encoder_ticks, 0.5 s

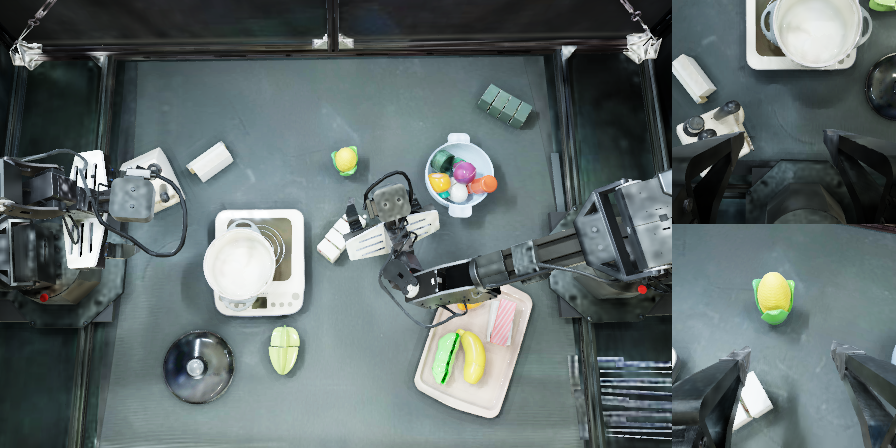R joints 10 16 29 -72 64 130, 107 -63 84, 81 27 -52, 33 -95 1, 60. L joints 10 -48 43 -2 74 10, 34 286 209, 2 -35 -94, -100 -1 -1, 61. Camera -155 -1 994, 23 0 -97, -1 -100 0
2166,2233,2383,1232,2773,3530,60,2165,1497,2535,2021,2889,2157,61

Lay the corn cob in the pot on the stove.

2138,2253,2360,1170,2765,3537,61,2165,1497,2535,2021,2889,2157,61
